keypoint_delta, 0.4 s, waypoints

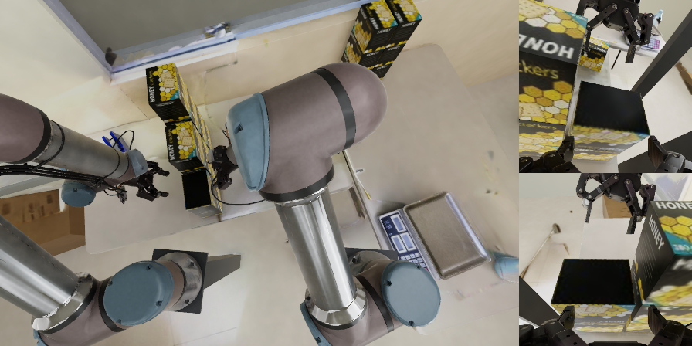R -214 881 265, -62 77 -14, -22 1 98, 88. L -378 882 227, 68 72 -9, 19 -29 -94, 88. Camera 1175, -4 96 29, 100 4 0

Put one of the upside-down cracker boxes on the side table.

R503510487500501499500501499 L506511489501497497501501496
